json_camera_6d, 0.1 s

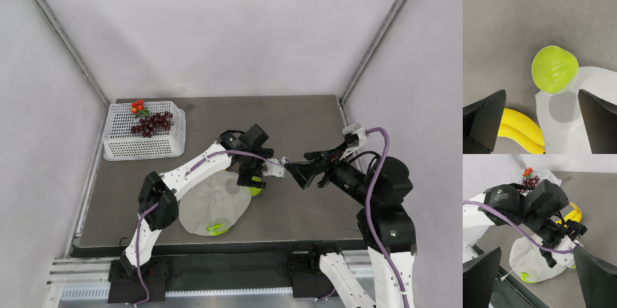R 173 14 636, -65 -58 49, 72 -26 65, 87. L 84 71 918, 50 43 75, -27 90 -34, 86. Camera 969, 1 -49 -87
{"right": {"position": [0.173, 0.014, 0.636], "rotation": [0.248, -0.769, -0.589, 0.716, -0.264, 0.646], "gripper": 0.087}, "left": {"position": [0.084, 0.071, 0.918], "rotation": [0.823, 0.032, -0.567, -0.267, 0.903, -0.337], "gripper": 0.086}}

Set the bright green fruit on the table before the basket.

{"right": {"position": [0.173, 0.014, 0.636], "rotation": [0.248, -0.768, -0.590, 0.716, -0.265, 0.646], "gripper": 0.087}, "left": {"position": [0.086, 0.076, 0.926], "rotation": [0.828, 0.027, -0.560, -0.269, 0.895, -0.356], "gripper": 0.086}}
